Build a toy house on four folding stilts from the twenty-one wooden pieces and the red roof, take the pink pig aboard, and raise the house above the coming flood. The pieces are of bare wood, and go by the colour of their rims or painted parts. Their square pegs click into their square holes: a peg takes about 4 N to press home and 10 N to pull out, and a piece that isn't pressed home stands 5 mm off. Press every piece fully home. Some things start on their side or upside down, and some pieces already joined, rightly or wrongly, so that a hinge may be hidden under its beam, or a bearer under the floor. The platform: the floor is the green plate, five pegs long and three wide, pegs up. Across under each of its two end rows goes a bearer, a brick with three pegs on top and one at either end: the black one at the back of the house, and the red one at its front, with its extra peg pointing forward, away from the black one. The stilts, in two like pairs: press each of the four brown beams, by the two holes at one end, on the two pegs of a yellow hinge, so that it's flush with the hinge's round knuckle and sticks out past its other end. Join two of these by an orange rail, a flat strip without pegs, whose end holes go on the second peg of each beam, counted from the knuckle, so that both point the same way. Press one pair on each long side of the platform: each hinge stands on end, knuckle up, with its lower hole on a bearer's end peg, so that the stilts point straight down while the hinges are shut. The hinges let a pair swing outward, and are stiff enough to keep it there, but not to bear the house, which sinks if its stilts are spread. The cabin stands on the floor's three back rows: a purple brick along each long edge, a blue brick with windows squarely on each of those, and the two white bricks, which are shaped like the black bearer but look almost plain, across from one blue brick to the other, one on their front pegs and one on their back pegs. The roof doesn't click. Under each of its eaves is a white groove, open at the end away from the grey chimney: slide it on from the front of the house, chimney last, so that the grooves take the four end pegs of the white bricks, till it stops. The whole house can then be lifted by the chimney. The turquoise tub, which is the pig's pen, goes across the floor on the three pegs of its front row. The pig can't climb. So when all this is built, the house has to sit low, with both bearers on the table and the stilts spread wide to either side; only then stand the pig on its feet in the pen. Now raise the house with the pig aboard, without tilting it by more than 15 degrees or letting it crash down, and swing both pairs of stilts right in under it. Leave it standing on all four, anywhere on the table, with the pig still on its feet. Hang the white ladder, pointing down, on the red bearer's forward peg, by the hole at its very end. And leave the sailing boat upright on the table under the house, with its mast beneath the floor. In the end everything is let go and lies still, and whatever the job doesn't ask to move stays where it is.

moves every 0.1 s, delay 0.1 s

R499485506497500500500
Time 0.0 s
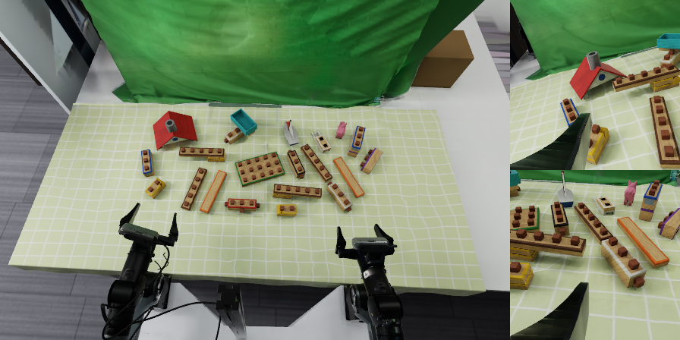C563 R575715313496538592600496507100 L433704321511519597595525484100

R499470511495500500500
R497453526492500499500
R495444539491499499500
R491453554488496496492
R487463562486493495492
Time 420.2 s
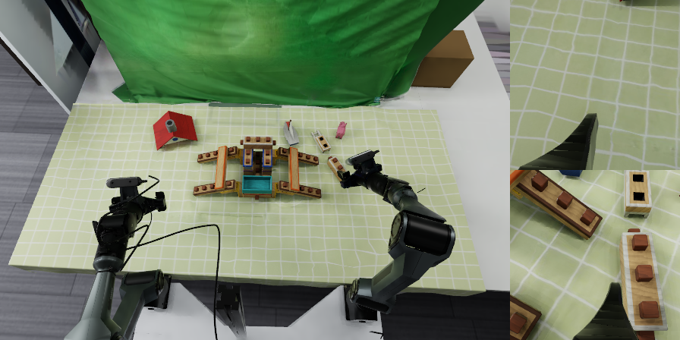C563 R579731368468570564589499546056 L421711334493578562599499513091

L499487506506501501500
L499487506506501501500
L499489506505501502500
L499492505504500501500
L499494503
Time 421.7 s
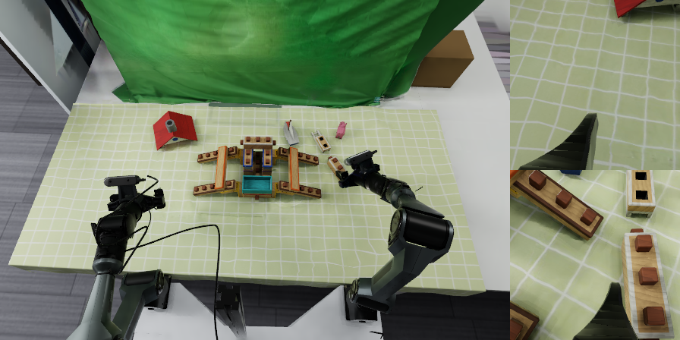C563 R577734370467570563589500546056 L420708336492574567599498513091

R496520512
R498517511
R499513508
R500510506
R501506503500500499494
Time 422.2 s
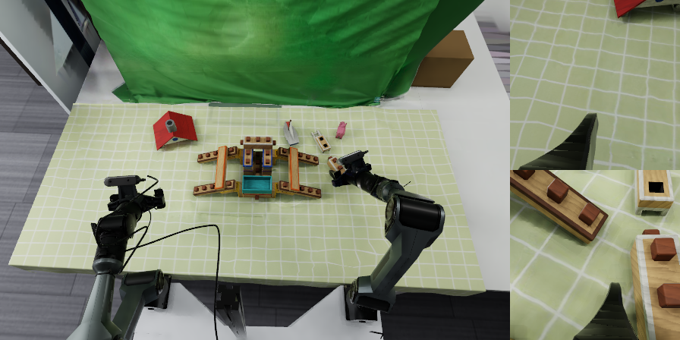C563 R574741374467570563589500546056 L420708336492574567599498513091

R502503502500500499494
hold
hold
hold
hold
R501501499500501499460
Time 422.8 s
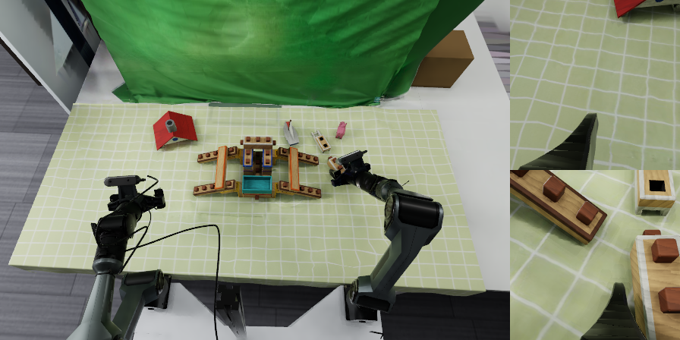C563 R574742375467570563588500547051 L420708336492574567599498513091

R501501499500501499460
R501501499500500500464
R500501498499500500469
R499501498499500500469
R500500498499500500469
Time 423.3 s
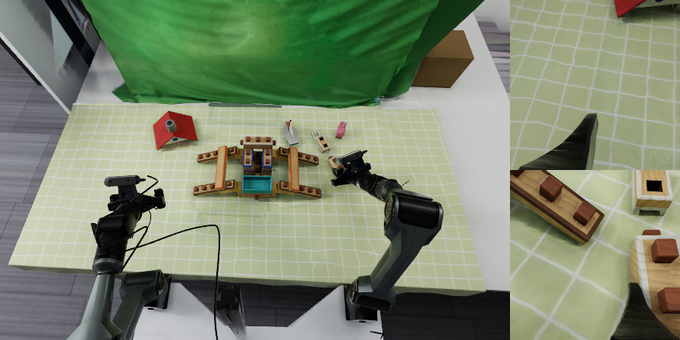C563 R575742375468570564589499546031 L420708336492574567599498513091

R500500499
hold
hold
hold
R500483497
R500466495
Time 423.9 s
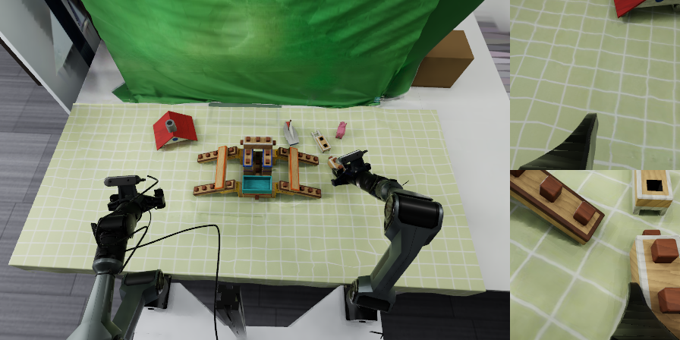C563 R575742375468570563589499546031 L420708336492574567599498513091

R499447482505501499490
R497435471511502498490
R511434490518507488490
R525438514522512479490
R534452531517515474490
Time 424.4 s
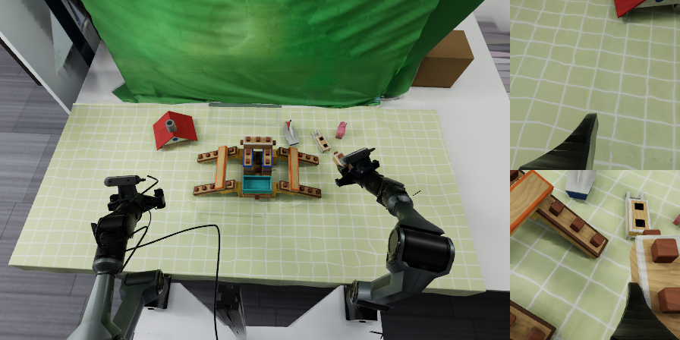C563 R575720369475565572589486543031 L420708336492574567599498513091

R535463536511516474490
R517478528499512476490
R503489515492505485490
R490502506480502487490
R463509495473490494490
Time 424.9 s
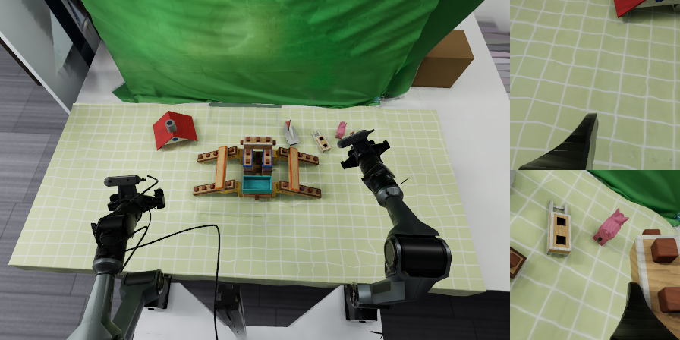C563 R585710379510564576584453528031 L420708336492574567599498513091

R438513485468480501490
R419510478472471508490
R415503476477468512490
R415494474484467514490
R417487474488466516490
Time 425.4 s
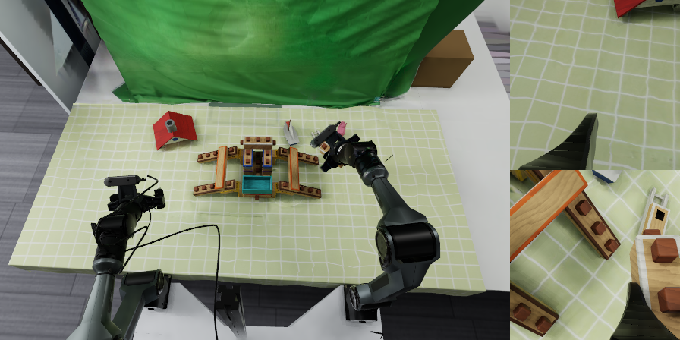C563 R559714372489588546570474567031 L420708336492574567599498513091

R418480473492466518490
R420474472494465519490
R423467469497465521490
R425462468499464523490
R427467482501466523490
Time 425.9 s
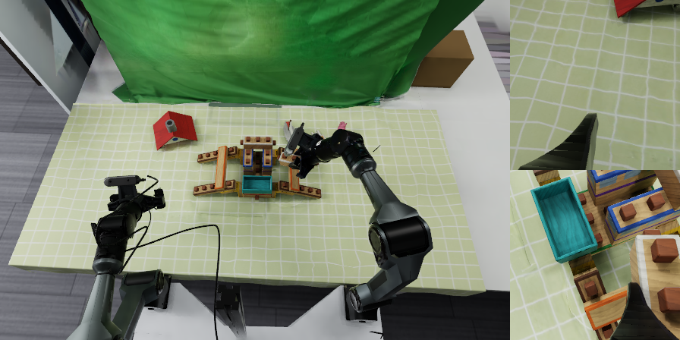C563 R528706361451585521533497594031 L420708336492574567599498513091

R428473496503468523490
R445494518502479516490
R462512532501489510490
R476522527500496505490
R483524516500498503490
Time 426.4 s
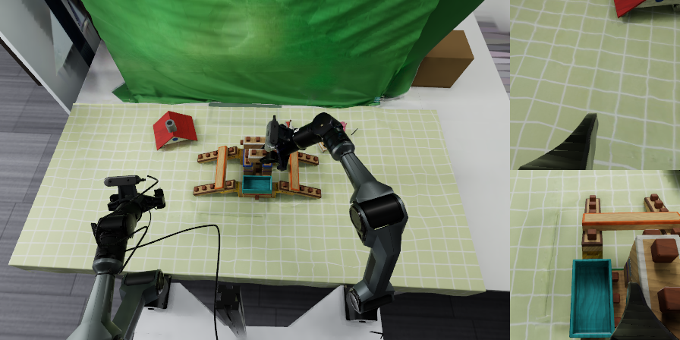C563 R506704365431572502503499600031 L420708336492574567599498513091

R487511507501499503490
R490500505503500504490
R492494505503501504490
R494493504502501504490
R495494503502501503490
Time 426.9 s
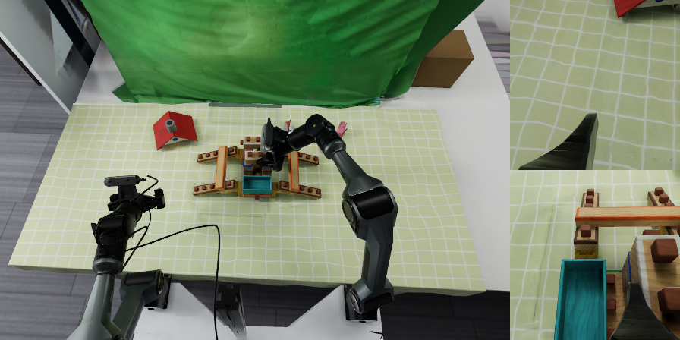C563 R503710366431572500500500600031 L420708336492574567599498513091

R496494503502501503490
R497495503
R498497501
R499498500
hold
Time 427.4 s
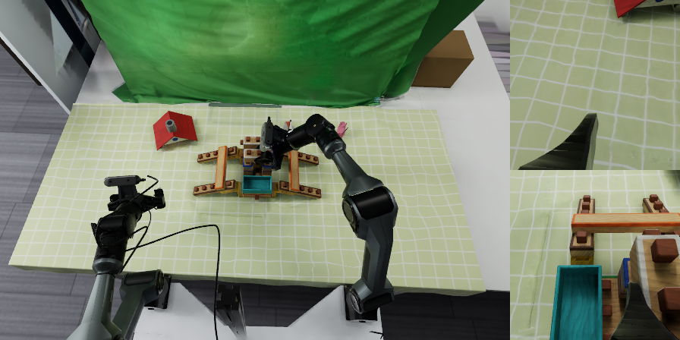C563 R502709367429570502501499600031 L420708336492574567599498513091

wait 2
R498501498
R496503497
R497504498
R498503499
hold
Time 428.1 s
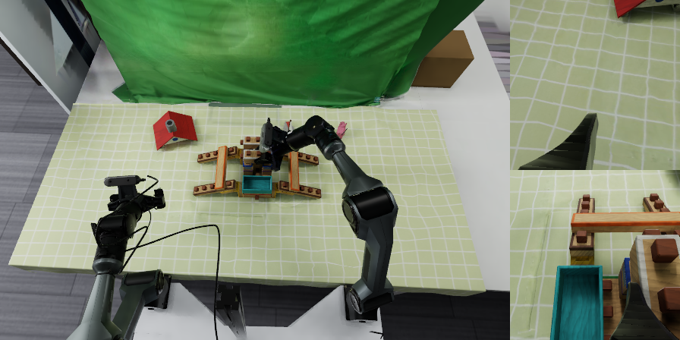C563 R502709367429570502502499600031 L420708336492574567599498513091

hold
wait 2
R500503501
R501505501
R500505501
R500505501
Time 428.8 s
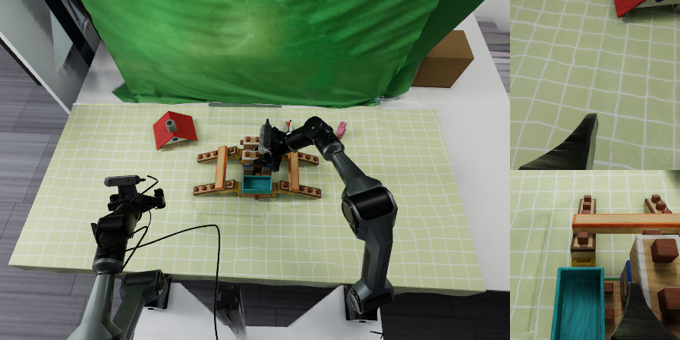C563 R501710367429570502501498600031 L420708336492574567599498513091

R501504501
R501505500
R501506500
R501506501
R500506501
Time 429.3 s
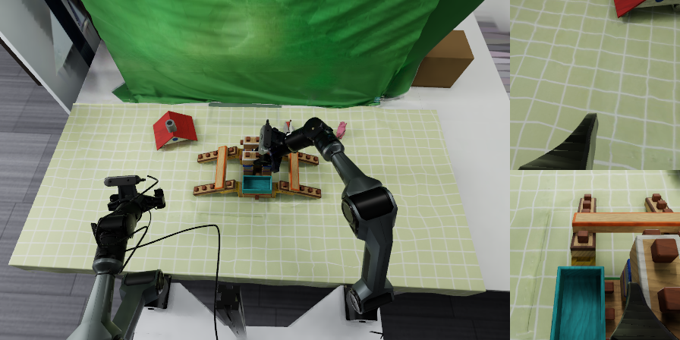C563 R501711367429570502501498600031 L420708336492574567599498513091

R500506501
R501506501
R501505500
R500505500
R500505501
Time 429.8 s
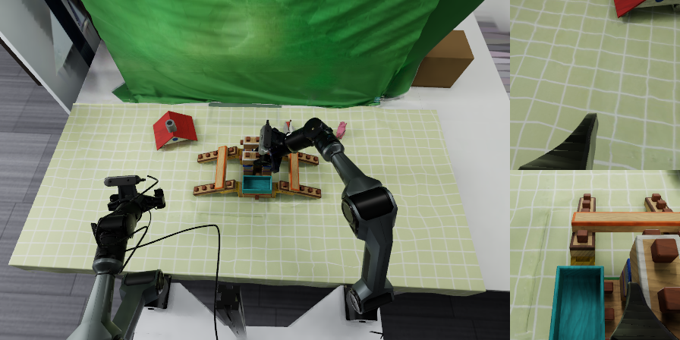C563 R501711367429570502501498600031 L420708336492574567599498513091

R501505501
R500504501
R500503501
R501503500
R501502500
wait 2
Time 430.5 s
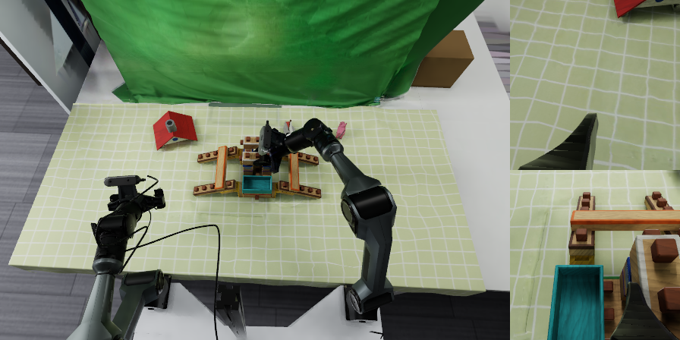C563 R501712367429570502501498600031 L420708336492574567599498513091

hold
R506521497497499495490
R512542494494498490490
R516553490492497487490
R521563486490496485490
R522565485490496484490
R524565484490495484490
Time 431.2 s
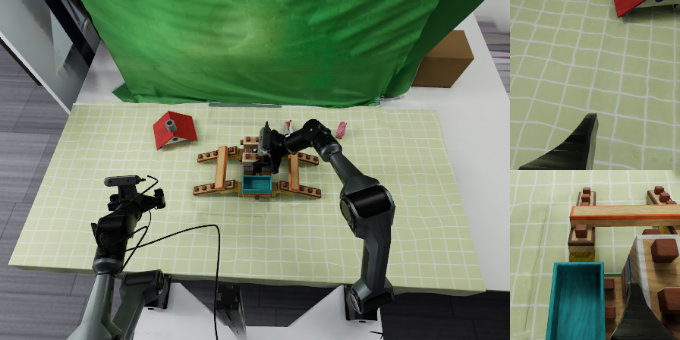C563 R501714367429571502502499600031 L420708336492574567599498513091

R523563484490495485490
R523562484490495485490
R514540491494497490490
R506518498498499496490
R503509500499500498490
R501501501500500500490
R501503500
R502505500
R502505500
R502505500
R502505500
R502505500
R502505500
R502504500
R502504500
R502504500
R502504500
R502504500
R502503500
R501503500
R501503500
R501503500500500499515 L495497516503500502494
R501503500500500499515 L491493532507500504494
R501503500500500499512 L488488556514501506490
R498495499 L486488572517502507492
R505476500 L491490581520505506490
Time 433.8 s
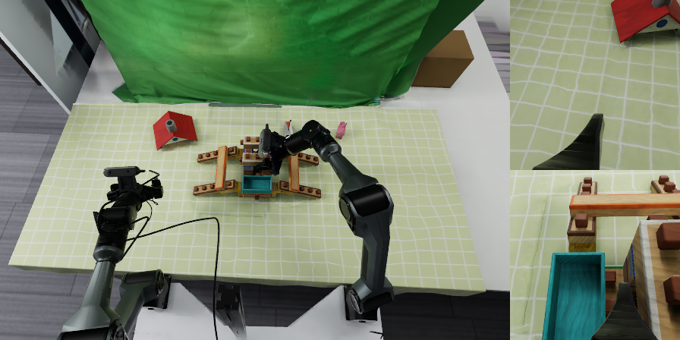C563 R502717367431572500501500600044 L418706347490567573599502513080

R513460499501501502500 L495493584522507505493
R534447505502512499500 L503500583523510503490
R550437510503523497500 L509503582525512502493
R564442507502534494500 L517509572524514499490
R572454502501540493500 L520513562523515496493
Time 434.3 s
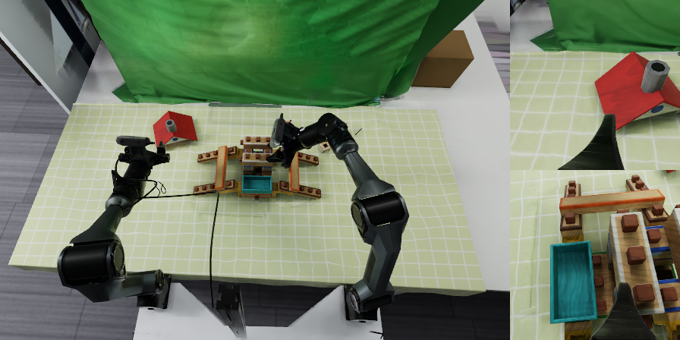C563 R515704369435575511516499599044 L420707380497544590600504501064

R576472491498544494500 L516514547517511496500
R578485484497545495500 L512514536511507497500
R577495475497545496500 L505508521506502498500
R575500470498544497500 L500504510503500499500
R571503465501544498500 L499501504
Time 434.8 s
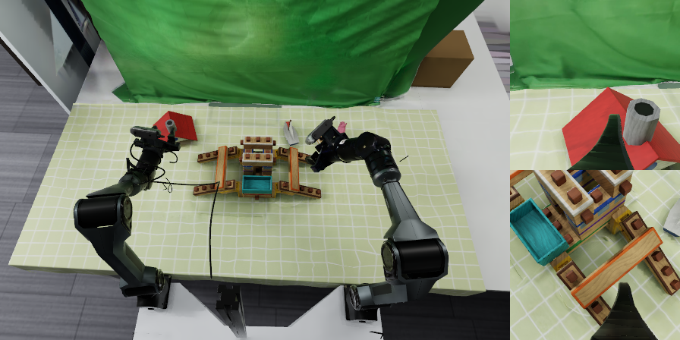C563 R547698361460583539569499573044 L425713397510528596599500489059

R569505461503543499500 L498500502
R566507458506543500500 L498501502
R564508456508543501500 L498502501
R556507458511540502500 L499501501
R550505461513536503500
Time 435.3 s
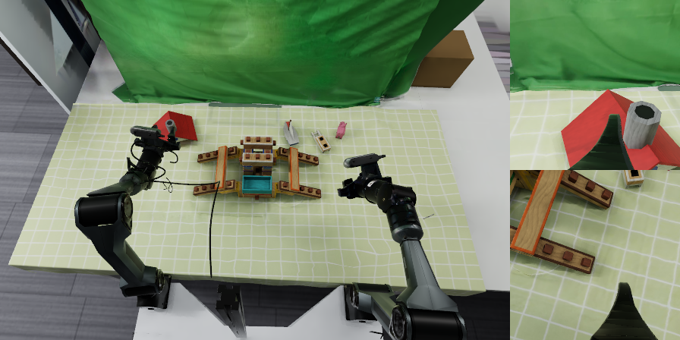C563 R575704341492583555598496520044 L425713397510527596599500490059

R538502470514529503500
R529499477513523502500
R516495489510514502500
R508493497507507501500
R502491502506503500500
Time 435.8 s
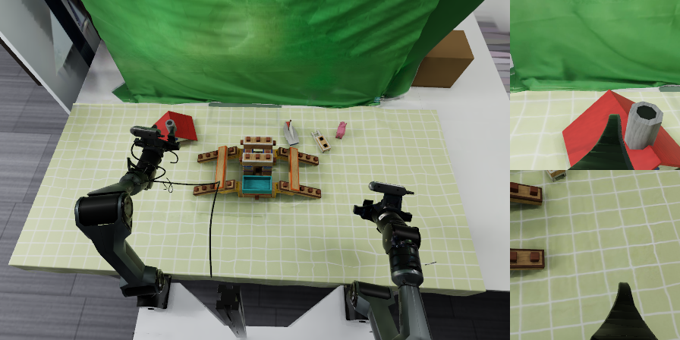C563 R588708328511577563599498485044 L425713397510526596599500490059

R500491503505501500500
R500491503504501501500
R499492503504500501500
R498493503504500500500
R499494503
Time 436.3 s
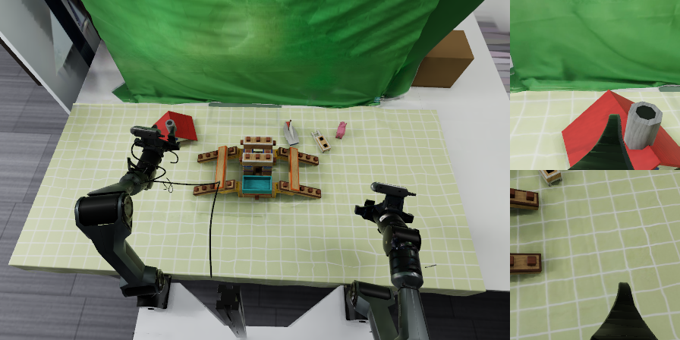C563 R589707328513575564599498483044 L425713397510526596599500490059

R499496502
hold
hold
hold
hold
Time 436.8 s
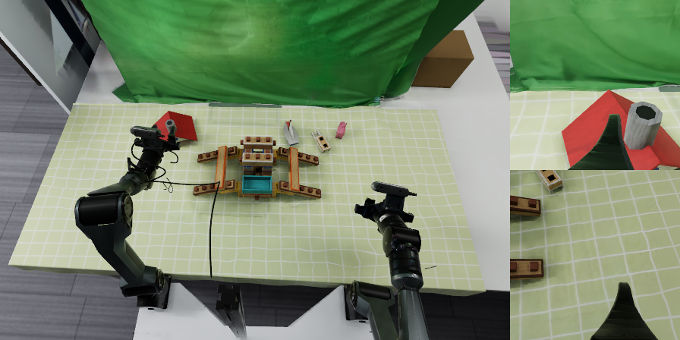C563 R589706329513574566598498483044 L425713397510526596599500490059

L500506507
L500511513501501500500
L500513519
L501513521
L501510520
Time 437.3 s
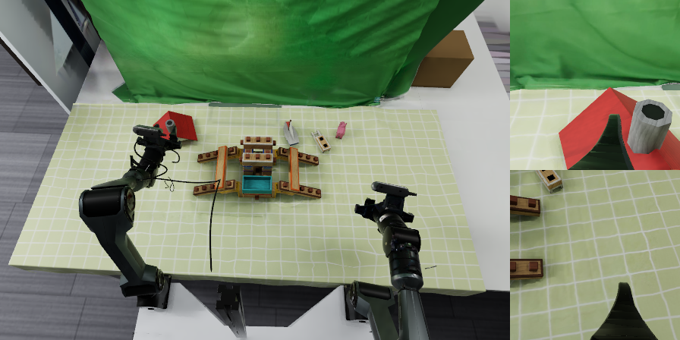C563 R589706329513574566598498483044 L425717401511526596599500489059

L501508518
L500505514
L500504510
L500502506500500500491
L500500503500500500491
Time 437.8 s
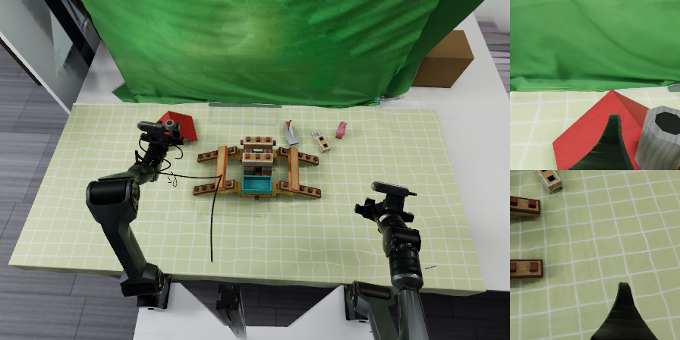C563 R589706329513574566598498483044 L426721407511526596599500489057

L500498502501500500495
hold
hold
hold
L500499500500500500460
L500499500500500500460
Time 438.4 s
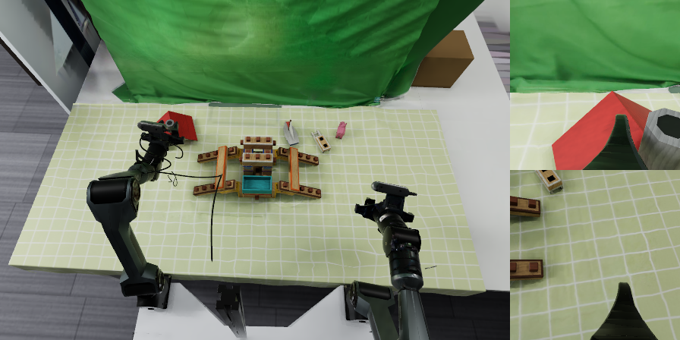C563 R589706329513574566598498483044 L426721408511526596599500489043

L500500500500500500465
L500500500500500500468
L500500500500500500468
L500500500500500500468
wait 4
L502483500
L504466500
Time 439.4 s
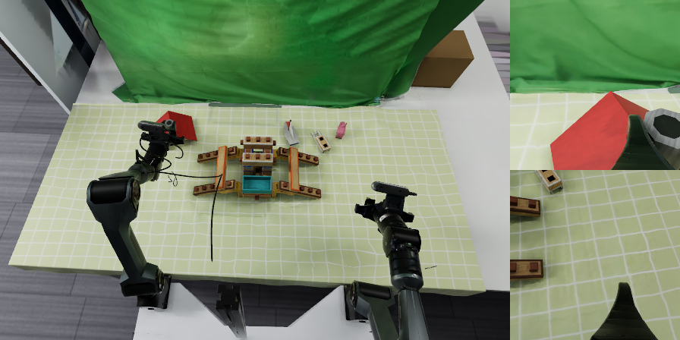C563 R589706329513574566598498483044 L426721408511526596599500489032

L526455499504502501490
L549447498509504500490
L565445495513505500490
L567447491513505500490
L561443489514504499490
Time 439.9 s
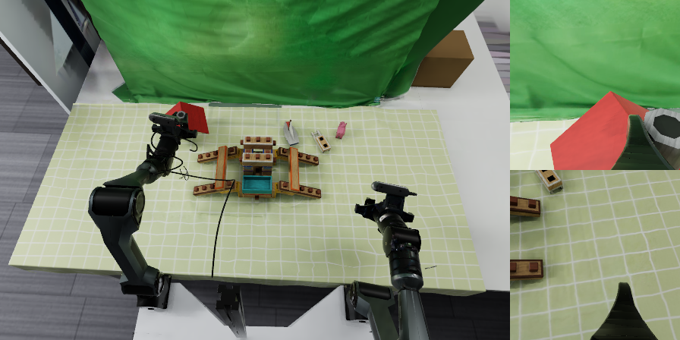C563 R589706329513574566598498483044 L442707407515520597599501484032

L555437487516503498490
L549429486518502496490
L545422486519502494490
L541418482519502492490
L540417478519502491490
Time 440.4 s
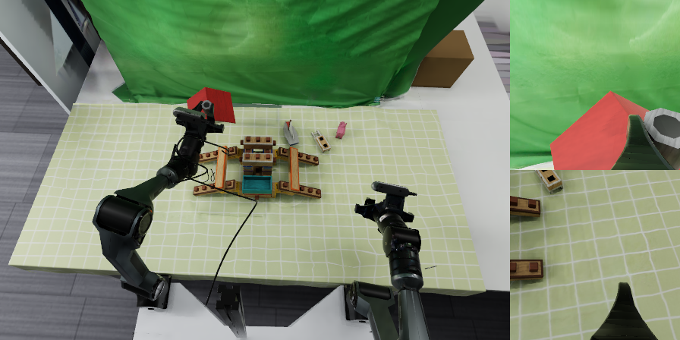C563 R589706329513574566598498483044 L466686402521502598598500479032

L538418472518502490490
L536420467516501489490
L532422462514501488490
L529423458513502487490
L524425453511502485490
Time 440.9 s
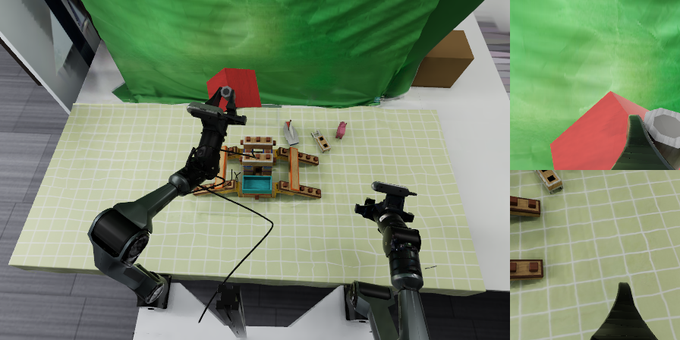C563 R589706329513574566598498483044 L484658390524482595596490474032

L522427449509503484490
L517430445506504483490
L514433442503505482490
R493502506494490496500 L517459442496507486490
R487503513489481492500 L520485443490509491490
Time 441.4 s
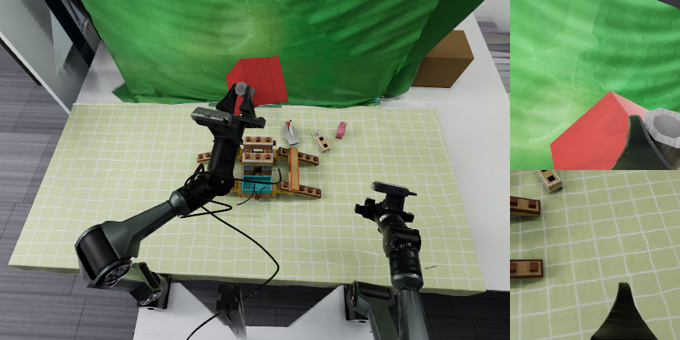C563 R589705329513574566599497483044 L496632369525471592590471466032

R476507521482467486505 L521524458487508502490
R468514525477459484505 L521551471485506510490
R462519525476453484505 L518569479486505517490
R459522523476450485500 L515574480486504519490
R455526520478448487500 L510573477487504519490
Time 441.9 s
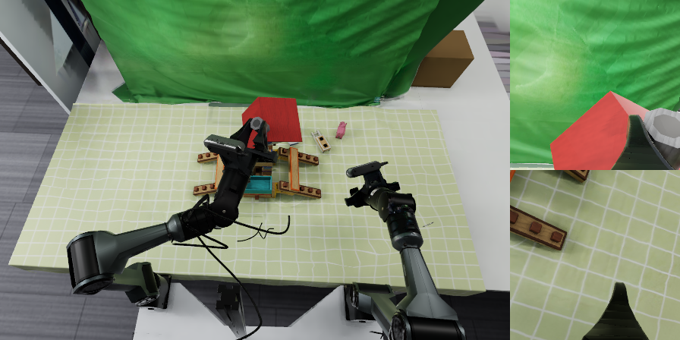C563 R579708340500587549591480535050 L505647353535492593589471464032

R453527518479447489500 L506571475488504519490
R451530514480446492505 L501571474489504520490
R450532511481446494505 L497571473489505521490
R453532506483450496505 L494562482492504518490
R457530502485454498500 L493553492494503515490
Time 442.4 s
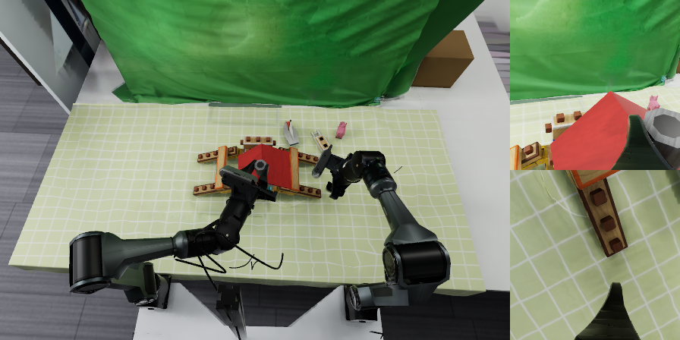C563 R560718350487597519538487592056 L506679343539520590592491462032

R469530498489468500500 L495537506497502509490
R479531495492480501500 L499527515499502504490
R490523494494491501500 L502514513
R495513495496497501500 L503505506501503500490
R497508496497499501500 L503501501501503500490
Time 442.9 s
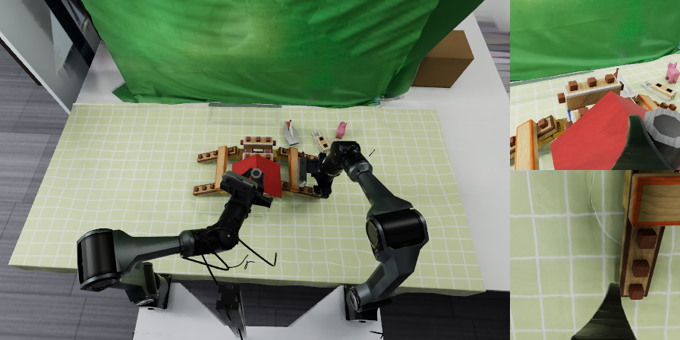C563 R550727351484599503502497600057 L503692345536527589593499462032

R497506496 L502501500
R497506496 L502501499
R497506496 L502501499
R498505497
R499503497
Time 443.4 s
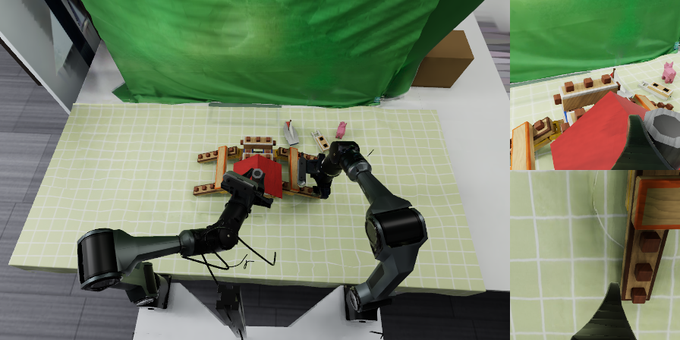C563 R549728351484599502502499600057 L504692345539527588592499460032

R500502498
R501502498
R501502498
hold
hold
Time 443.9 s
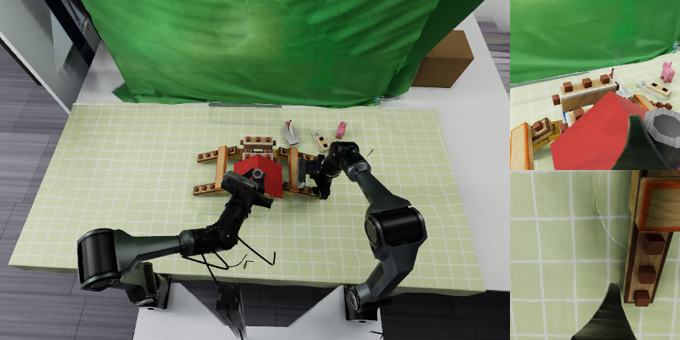C563 R549729350483599501501500600057 L504692345539527588591500460032

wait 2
R499510501
R498520501
R497526502
R496527502
R496522502
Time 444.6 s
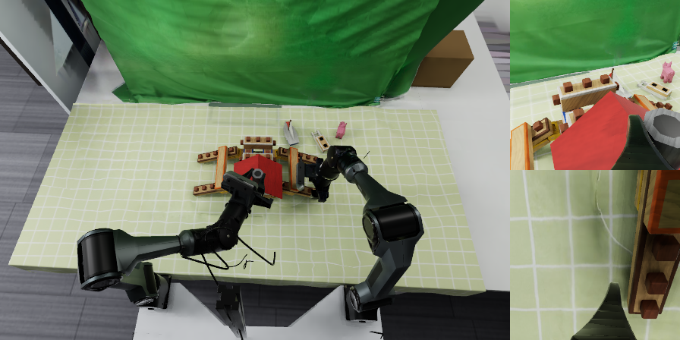C563 R549735350484599500502500600057 L504692345539527588591500460032

R496519502
R497514501
R497511501
R498506501501500500492
R499502501501500500492
